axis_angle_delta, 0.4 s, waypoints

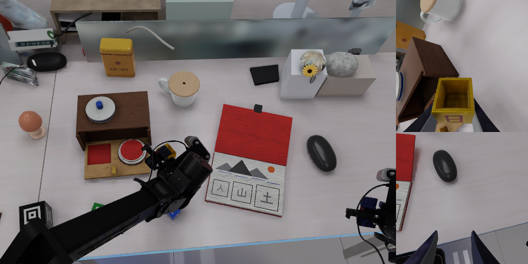R 233 -430 170, 63 -14 -77, -21 -98 0, 39. L 401 21 88, 78 11 -62, -45 -59 -67, 38. Camera 30 15 865, 49 -9 -86, -7 -100 7

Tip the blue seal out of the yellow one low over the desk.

right position: 0.0 0.0 0.0; rotation: -0.86 0.50 0.03 0.1; gripper: 4.0
left position: 1.2 -0.3 0.2; rotation: -0.69 -0.44 0.57 11.9; gripper: 0.0
